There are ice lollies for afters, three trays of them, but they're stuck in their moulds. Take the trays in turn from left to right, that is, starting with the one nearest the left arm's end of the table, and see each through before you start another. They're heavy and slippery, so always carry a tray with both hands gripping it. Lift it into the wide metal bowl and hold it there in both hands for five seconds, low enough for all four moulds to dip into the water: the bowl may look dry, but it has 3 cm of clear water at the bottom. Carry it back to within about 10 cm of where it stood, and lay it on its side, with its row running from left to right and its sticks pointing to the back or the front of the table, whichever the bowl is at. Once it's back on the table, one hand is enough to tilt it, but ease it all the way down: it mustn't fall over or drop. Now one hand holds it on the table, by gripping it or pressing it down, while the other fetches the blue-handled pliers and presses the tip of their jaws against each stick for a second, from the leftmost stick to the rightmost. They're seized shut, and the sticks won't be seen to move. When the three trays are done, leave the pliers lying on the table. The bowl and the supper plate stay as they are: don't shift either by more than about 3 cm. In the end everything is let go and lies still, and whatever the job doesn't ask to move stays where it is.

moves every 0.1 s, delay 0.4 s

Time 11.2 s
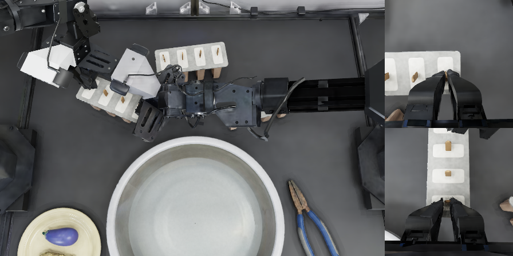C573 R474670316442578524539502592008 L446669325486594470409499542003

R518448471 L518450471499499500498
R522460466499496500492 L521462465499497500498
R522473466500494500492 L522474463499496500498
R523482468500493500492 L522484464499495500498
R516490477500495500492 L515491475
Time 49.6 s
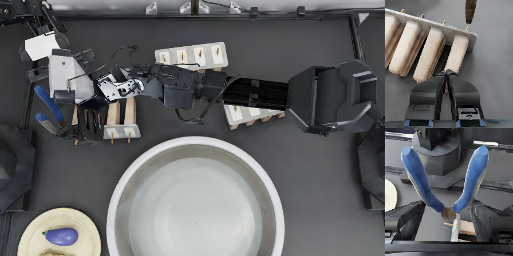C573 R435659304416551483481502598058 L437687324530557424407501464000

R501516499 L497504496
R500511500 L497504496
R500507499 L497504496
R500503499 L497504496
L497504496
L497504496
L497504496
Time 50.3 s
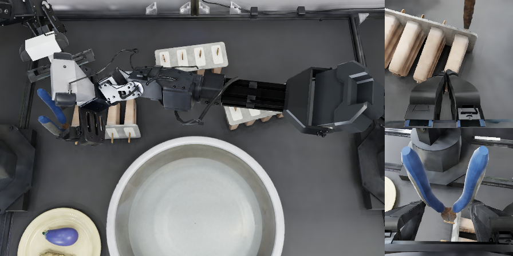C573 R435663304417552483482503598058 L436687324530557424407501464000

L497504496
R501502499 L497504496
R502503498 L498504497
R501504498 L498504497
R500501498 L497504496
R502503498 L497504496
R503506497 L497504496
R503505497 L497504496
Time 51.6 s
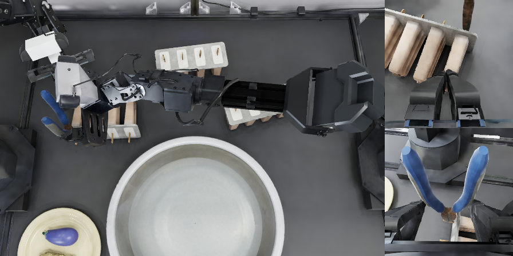C573 R435665305416551483482503598058 L436687324530557424407501464000

R502504497 L498504497
R501504498 L497504496
R501504499 L497504496
R501504499 L498504497
R501504498 L498504497
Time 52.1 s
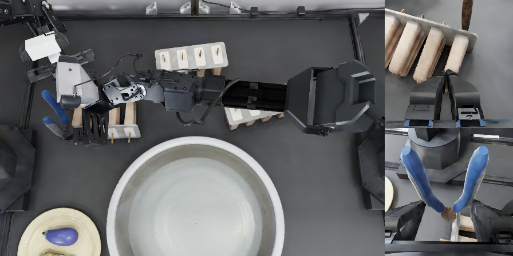C573 R435665305416551484482503598058 L436687324530557424407501464000

R501504498 L497504496
R500503498 L497504496
R500502498 L498504497
R500503499 L498504497
R500503498 L498504497
R500503498 L498504497
L497504496
L498504497
L498504497
R500503499 L497504496
L497504496
L498504497
L498504497
L498504497
L497504496
L498504497
L497504496
L498504497
R501503499 L498504497
R501504499 L497504496
R501504499 L497504497
R500504500 L498504497
R500503500 L498504497
R501504500 L498504497
R501503499 L497504496
R500504499 L498504497
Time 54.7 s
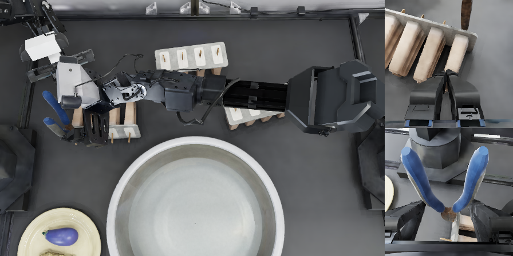C573 R436665305416551483482502598058 L436687324530557424407501464000

R500504499 L498504497
R500503499 L498504497
R500503499 L498504497
R500504500 L497504497
R500503499 L498504497
R500503499 L498504497
R500503499 L498504497
R500503499 L497504497
R500504500 L498504497
R500504499 L498504497
R500504499 L498504497
R495494499 L498504497
R489483500 L498504497
R493477501 L498504497
R498471500 L498504497
R509469500501501504490 L497504496
R517465503501501506490 L498504497
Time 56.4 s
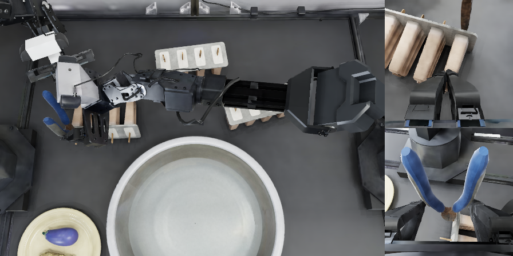C573 R435665305417553483482503598058 L436687324530557424407501464000

R512459505501502507490 L498504497
R511456508500503509490 L498504497
R512463509500503508490 L498504497
R510465510500503508490 L497504497
R506470511500503507490 L497504497
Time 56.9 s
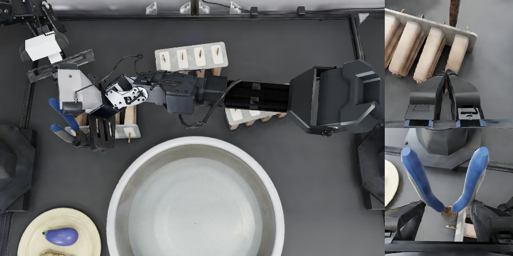C573 R440668302421559481480505598058 L436687324530557424407501464000

R503473511500503507490 L498504497
R500473512501503507490 L498503498
R498471512501503507490 L498504498
R497470513501503507490 L498504498
R496469513501503507490 L498504498
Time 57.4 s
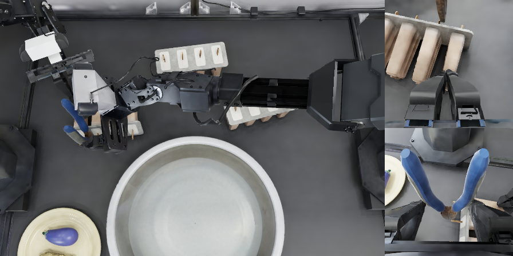C573 R446666301421558481479505598058 L436687324530557423407501464000

R495467513501503507490 L498503498
R494467514502503507490 L498504498
R495471512501502506490 L498503498
R496483509501502505490 L498504498
R497493504500501503490 L498503498
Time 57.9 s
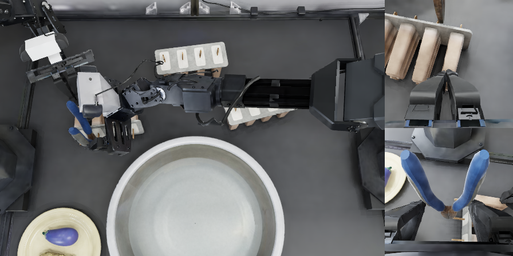C573 R447668301421557480480505598058 L436687323530557423407501464000

R498503498 L498504498
R499507496 L498504498
R499511497 L498504498
R500513496 L498504498
R501513495 L498503498
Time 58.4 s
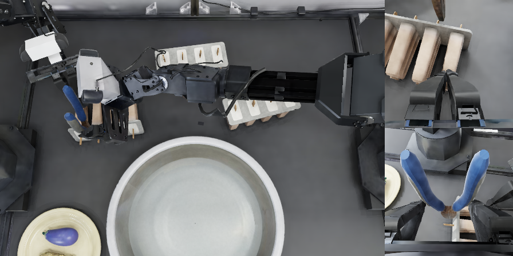C573 R446661305417553484482503598058 L436687323530557423407501464000

R501513495 L499503498
R502513496 L498504498
R501513496 L498504498
R501513496 L498504498
R501512496 L498504498
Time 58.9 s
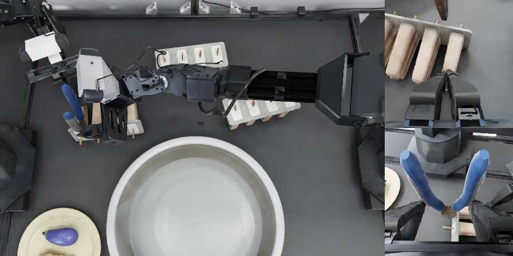C573 R445660305416551484482502598058 L436687323530557423407501464000

R501512496 L498504498
R501509497 L498504498
R500506497 L498504498
R500504498 L498504498
R500502498 L498503498
L498503498
L498503498
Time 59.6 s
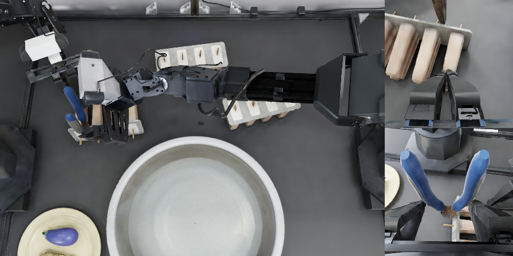C573 R446662305416552484482503598058 L436687323530557423407501464000

L498503498
L498503498
R503496501 L498503498
R507493501 L498504498
R509490501 L498504498
R508484502 L498504498
R506481503 L498504498
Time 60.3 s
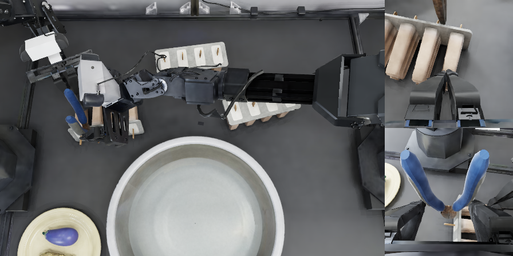C573 R446663305417553483482503598058 L436687323530557423407501464000

R504485503 L498503498
R502489504 L498503498
R501492504 L498503498
R501493504 L498503498
R501493504 L499503498
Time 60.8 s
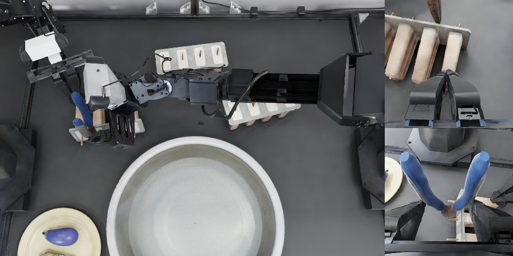C573 R448665304418555482481504598058 L436687323530557423407500464000

R501492504 L498503498
R501491504 L498503498
R501492504 L498503498
R501493503 L499503498
R500493502 L498503498
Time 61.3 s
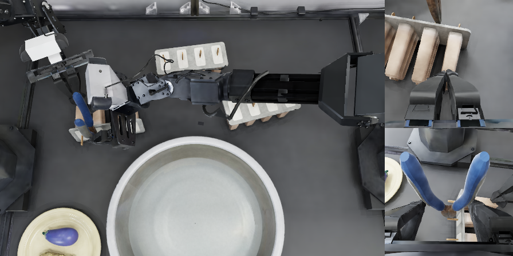C573 R449665304417554482482504598058 L436687323530557423407500464000

R500493502 L498503498
R500495502 L499503498
R500496502 L499503498
R500498502 L498504498
R499498501 L499503498
L499503498
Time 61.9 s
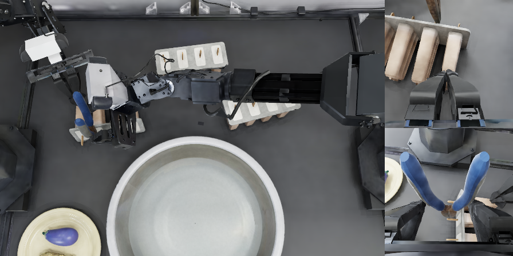C573 R449664304417553483481503598058 L436687323530557423407500464000

L498503498
L499503498
R502502502 L499504498
R504504503 L498503498
R505505503 L498503498
R504505503 L498503498
R502505503 L499503498
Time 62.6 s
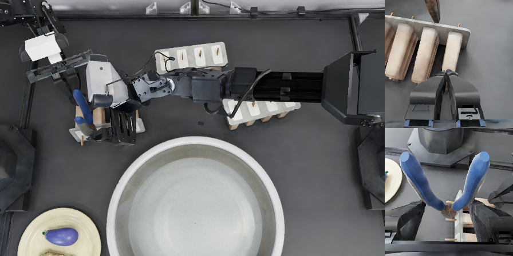C573 R449664304417553483482503598058 L436687323530557423407500464000

R502507501 L499503498
R503509500 L498503498
R504509500 L498503498
R503509500 L499503498
R503508500 L499503498
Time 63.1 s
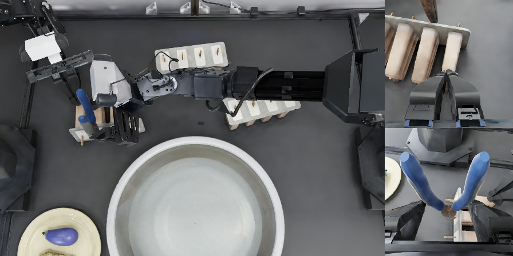C573 R450665305417552483482503598058 L436687323530557423407500464000

R502509500 L499503498
R502508500 L498504498
R502508500 L498503498
R502508499 L498503498
R502507499 L498503498
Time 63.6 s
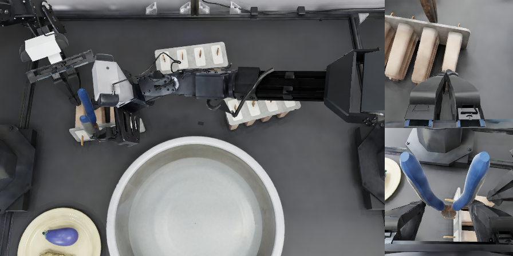C573 R450665305416552483482503598058 L436687323530557423407500464000

R501507499 L498503498
R501507499 L499503498
R501507500 L499503498
R501506499 L498503498
R501506499 L498503498
R501506500 L498503498
R501506499 L499503498
R501506499 L499504498
R501505499 L498503498
R500503499 L498503498
R500504500 L498503498
R500503500 L498503498
R500503500 L499503498
R500503500 L499503498
R500503500 L498503498
R501504500 L498503498
R501504500 L498503498
R500503500 L498503498
R500503500 L499503498
R495494501 L499503498
R490484502 L498503498
R493478501 L498503498
R498471501 L498503498
R507470502502500500490 L498503498
R515467502502500500490 L498503498
R517465503502500500490 L499503498
R515462504502500502490 L499503498
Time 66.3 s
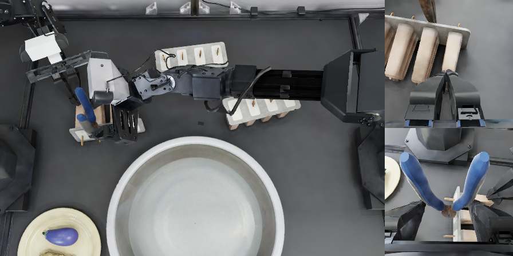C573 R450665306418555483482504598058 L436687323530557423407500464000

R509464505501501503490 L498504498
R504469505501501504490 L498503498
R502473504500501505490 L499503498
R500473504500501505490 L499504499
R499472505500502506490 L499503498
